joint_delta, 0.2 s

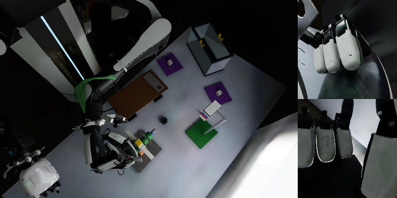R joints -62 -23 27 72 47 -120, 326 -344 129, 0 10 -99, -100 4 1, 44, tips 39 102 69, 40 34 75, 23 74 8, 39 72 -5, 53 72 -17. L joints 13 -105 57 100 61 54, 483 -61 272, 68 40 -62, 56 -82 9, 1, tips 32 -87 67, 31 -58 69, 19 -74 9, 32 -73 -5, 47 -73 -20. Camera 541 -50 857, -27 23 -93, 65 76 0

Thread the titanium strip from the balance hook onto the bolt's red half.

R500500500500500500506t500500500i500501500 L514483515502434479499
